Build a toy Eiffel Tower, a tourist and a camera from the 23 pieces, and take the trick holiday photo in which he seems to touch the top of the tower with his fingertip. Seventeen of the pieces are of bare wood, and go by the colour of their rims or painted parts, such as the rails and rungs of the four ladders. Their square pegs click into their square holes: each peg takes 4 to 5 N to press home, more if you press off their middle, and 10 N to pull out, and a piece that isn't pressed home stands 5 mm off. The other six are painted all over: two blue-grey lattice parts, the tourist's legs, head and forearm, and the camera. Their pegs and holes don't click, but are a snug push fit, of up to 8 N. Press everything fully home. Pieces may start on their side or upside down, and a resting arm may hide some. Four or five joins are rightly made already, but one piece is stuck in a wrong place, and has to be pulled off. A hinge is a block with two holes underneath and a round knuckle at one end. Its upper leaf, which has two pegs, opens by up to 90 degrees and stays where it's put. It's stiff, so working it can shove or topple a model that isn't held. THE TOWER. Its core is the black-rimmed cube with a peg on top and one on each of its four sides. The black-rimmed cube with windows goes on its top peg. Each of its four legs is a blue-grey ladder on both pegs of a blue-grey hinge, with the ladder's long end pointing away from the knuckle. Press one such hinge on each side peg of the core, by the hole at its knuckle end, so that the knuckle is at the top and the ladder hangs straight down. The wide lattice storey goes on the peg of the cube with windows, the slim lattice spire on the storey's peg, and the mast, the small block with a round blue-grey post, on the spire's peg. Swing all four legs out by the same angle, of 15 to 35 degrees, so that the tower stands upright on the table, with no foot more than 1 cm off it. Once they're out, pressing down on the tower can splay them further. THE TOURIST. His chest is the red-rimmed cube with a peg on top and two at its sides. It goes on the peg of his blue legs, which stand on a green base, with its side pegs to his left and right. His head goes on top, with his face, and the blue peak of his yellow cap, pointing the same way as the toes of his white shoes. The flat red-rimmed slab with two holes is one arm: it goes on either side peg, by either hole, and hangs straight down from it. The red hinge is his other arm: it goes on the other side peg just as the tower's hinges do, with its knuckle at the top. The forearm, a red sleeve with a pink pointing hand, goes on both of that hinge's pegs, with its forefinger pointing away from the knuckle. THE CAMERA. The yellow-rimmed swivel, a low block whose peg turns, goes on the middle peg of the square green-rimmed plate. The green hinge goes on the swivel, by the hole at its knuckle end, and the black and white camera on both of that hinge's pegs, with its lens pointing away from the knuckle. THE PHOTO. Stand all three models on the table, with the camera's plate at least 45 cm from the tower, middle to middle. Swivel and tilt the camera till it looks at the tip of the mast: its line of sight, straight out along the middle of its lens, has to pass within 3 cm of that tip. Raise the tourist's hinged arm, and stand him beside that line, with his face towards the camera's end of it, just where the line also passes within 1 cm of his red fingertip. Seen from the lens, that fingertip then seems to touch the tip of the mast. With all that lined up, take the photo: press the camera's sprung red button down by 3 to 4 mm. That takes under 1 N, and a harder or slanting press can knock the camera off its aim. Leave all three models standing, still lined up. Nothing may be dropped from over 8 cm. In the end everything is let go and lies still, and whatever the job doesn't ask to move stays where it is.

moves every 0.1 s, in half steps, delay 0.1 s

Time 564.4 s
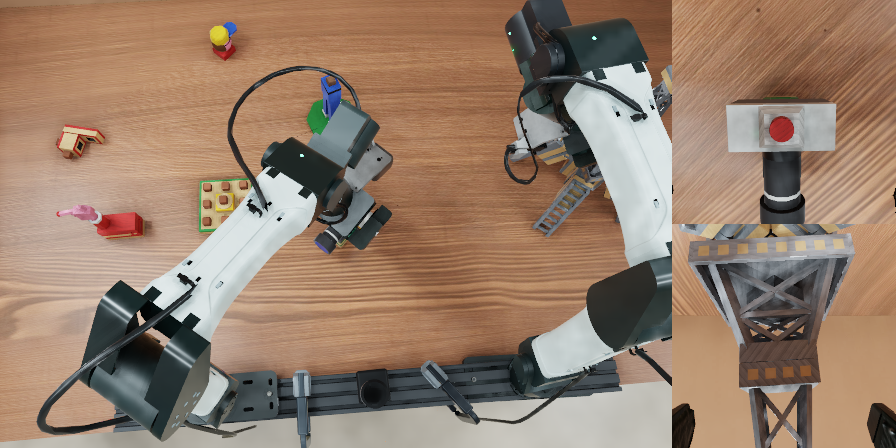C572 R593661334569571516484493598082 L502691316521596520575498434094

L496536501498496508500
L494532499498496508500
L493526497498496508500
L493522497498496508500
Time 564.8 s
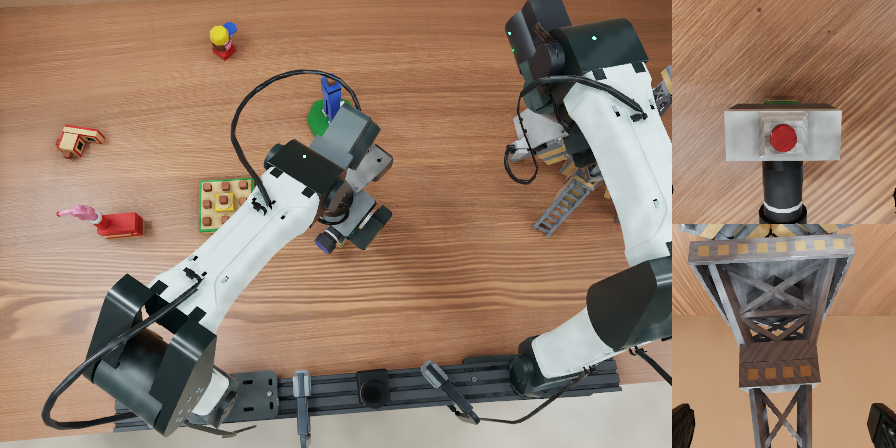C572 R593661334569571516484493598082 L502693317520596519575497434094

L495520496500496507500
L493520497500496507500
L493520497498496508500
L493518497500496510500
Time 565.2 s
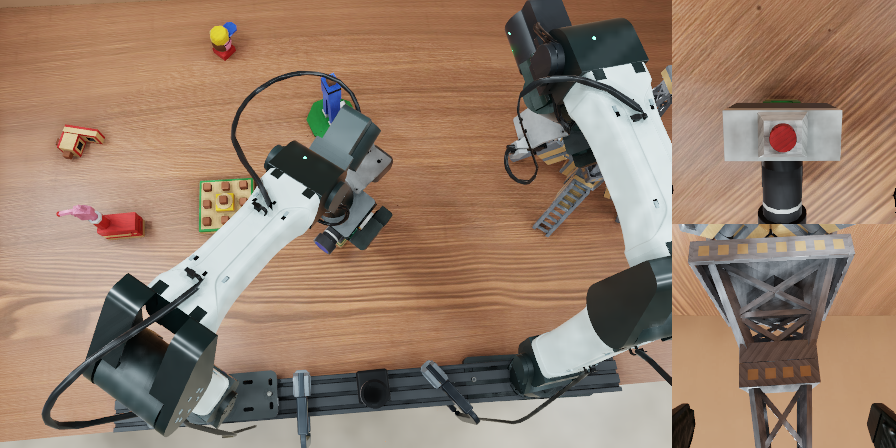C572 R593661334569571516483493598082 L502693317520596519575497434094

L494516499500498507500
L494516499500498507500
L494516499500498507500
L494516499500498507500
L494516499500498507500
L494516499500498507500
L494516499500498507500
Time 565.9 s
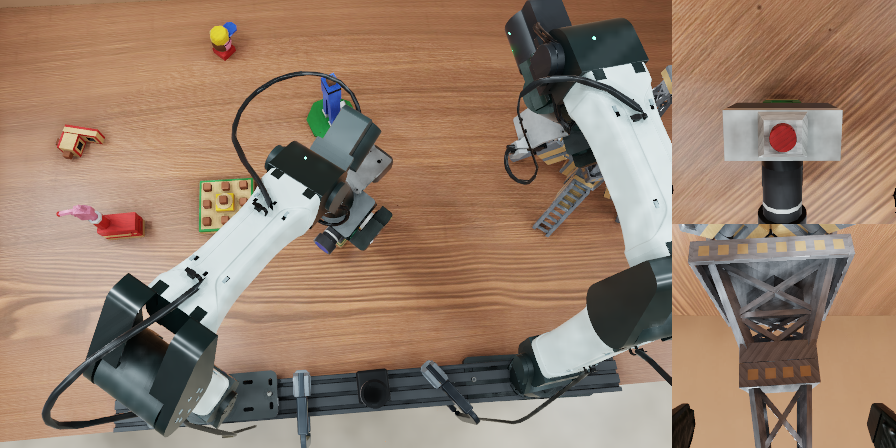C572 R593661334569571516483493598082 L502693317520596520575498434094

L493516497500498507500
L496512498499498506500
L497506499
hold
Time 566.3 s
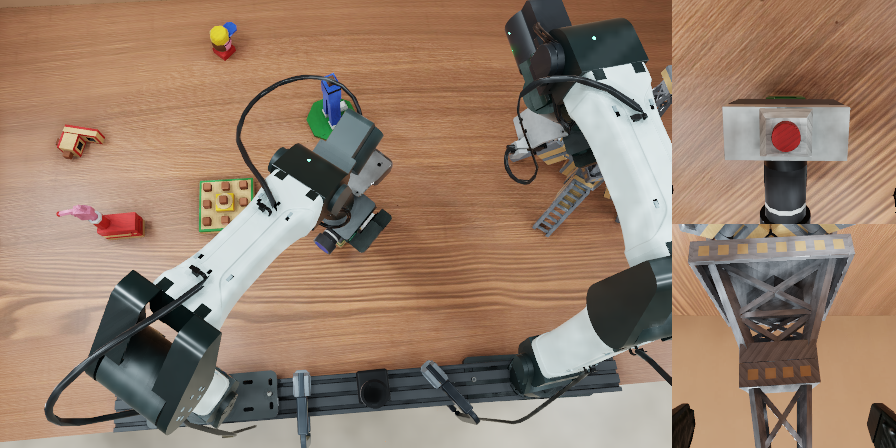C572 R593661334569571516483493598082 L502695316517597520576500434094

hold
hold
L501516502
L505532504
L505546504
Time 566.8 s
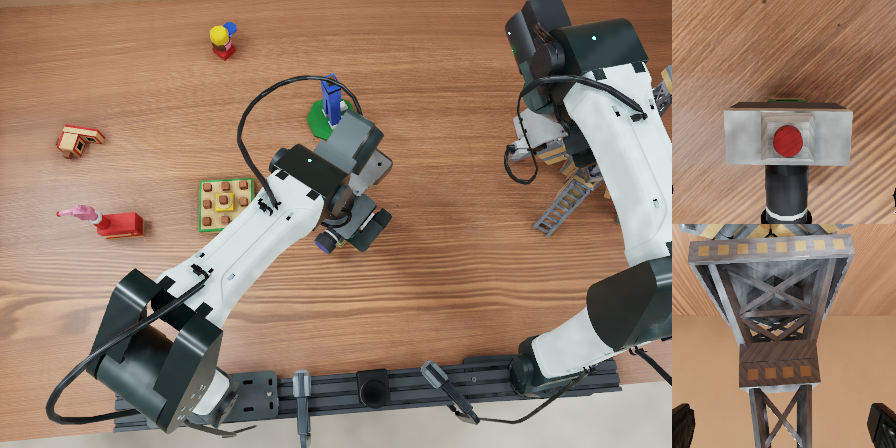C572 R593661334569571516483493598082 L502697317517596521576500435094

L504550502
L505546504
L505542504
L504530502
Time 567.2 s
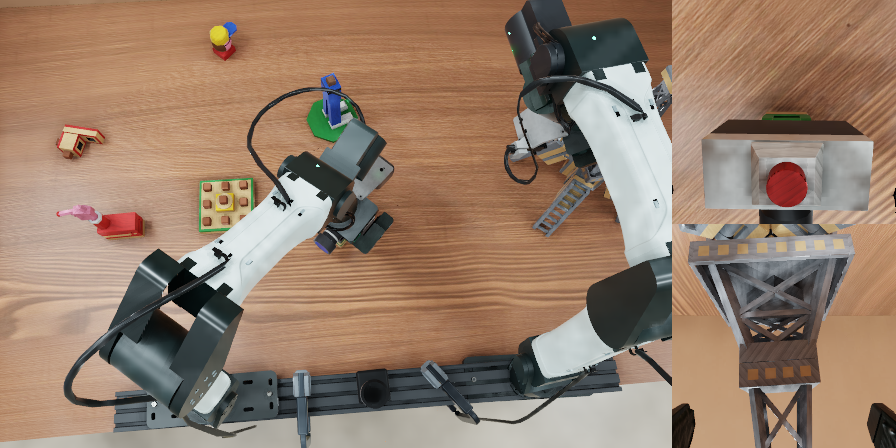C572 R593661334569571516483493598082 L503705318517596520576500435094

L503526501
L504522502
L501522502
L500522500
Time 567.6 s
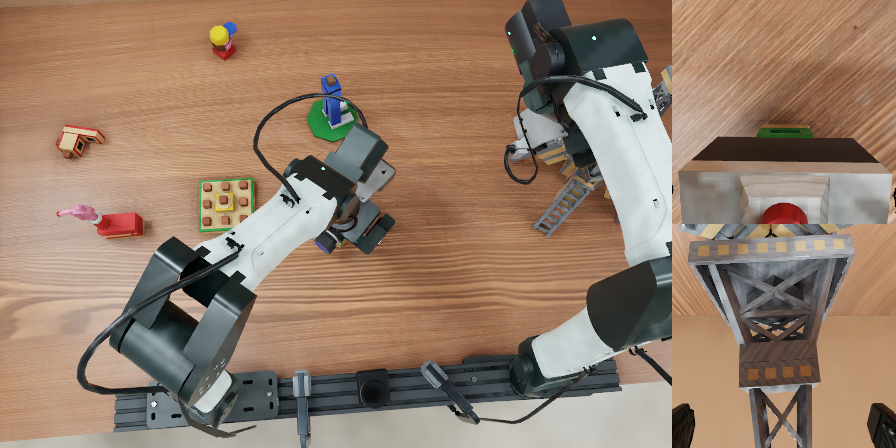C572 R593661334569571516483493598082 L504709319517597520576500435094

L500518500
L501516502
L501518502
L503512501
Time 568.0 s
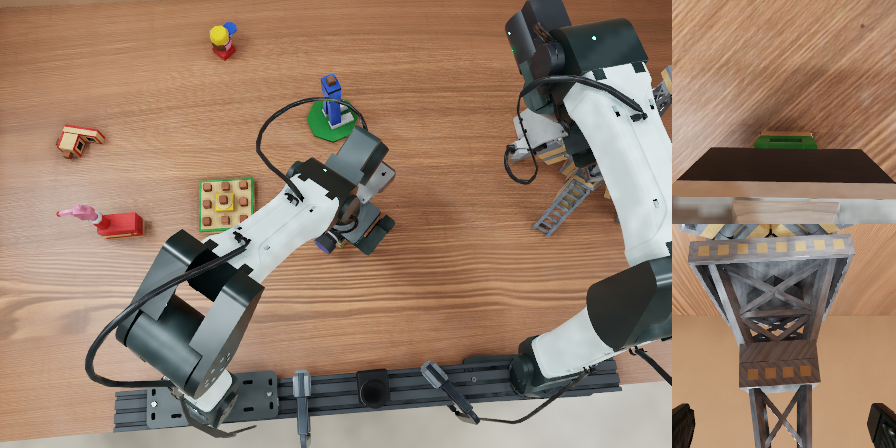C572 R593661334569571516483493598082 L504711320517596520576500435094

L502508499
hold
hold
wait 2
L501500502500498500462
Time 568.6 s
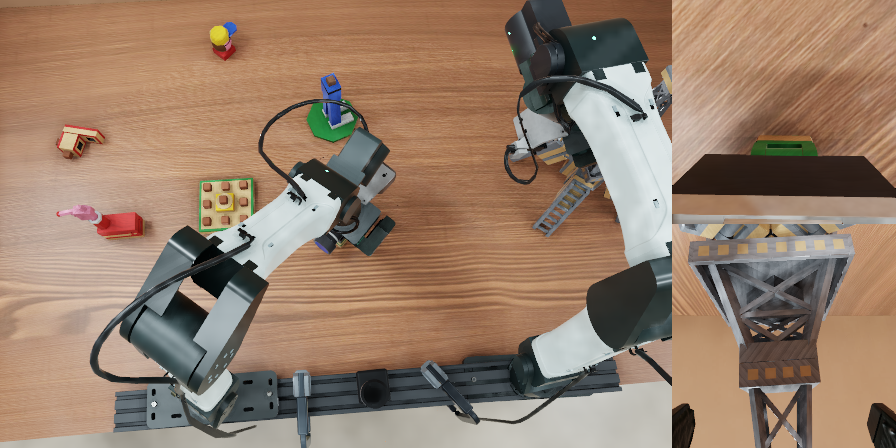C572 R593661334569571516483493598082 L505712319516597520576500435094

L501500502500498500462
L501500502500500500482
L501498502500500500486
L501498502500500500486
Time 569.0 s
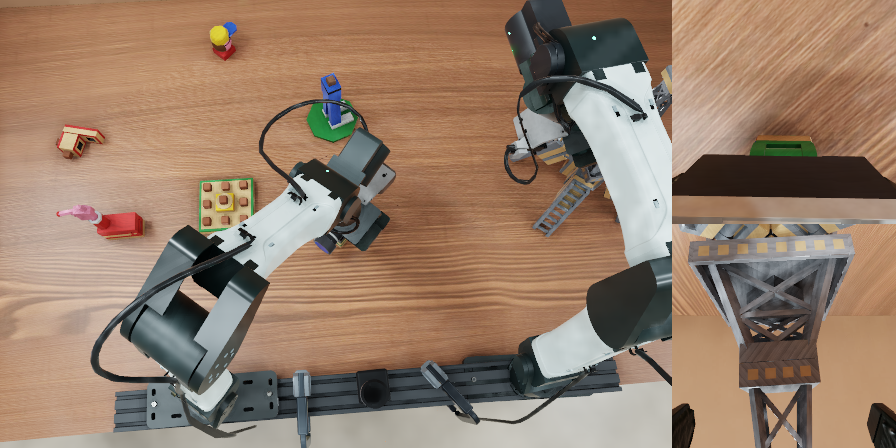C572 R593661334569571516483493598082 L505713319516597519576500435072

L501498502500500500486
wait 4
L503472505503500498490
L507444510505500497490
L500420517507494495490
L496400529512488492490
L487418526510476490490
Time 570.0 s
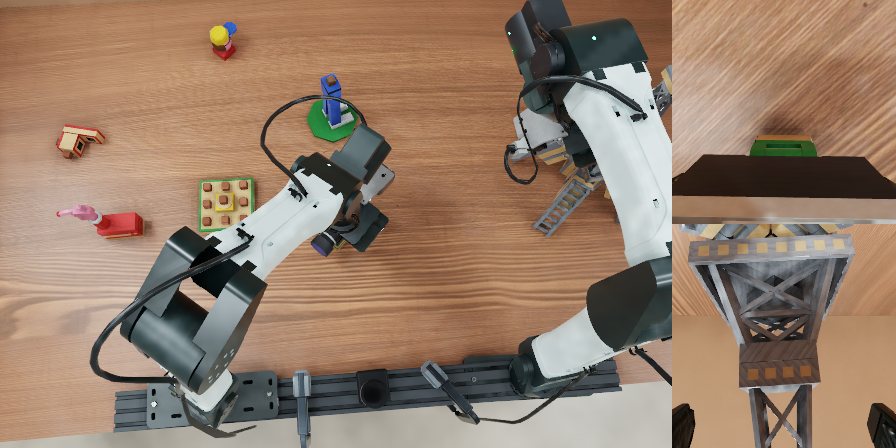C572 R593661334569571516483493598082 L503708318513598515577500436072

L479442522509466492490
L469462519504456495490
L465466517501450494490
L463462521504446492490
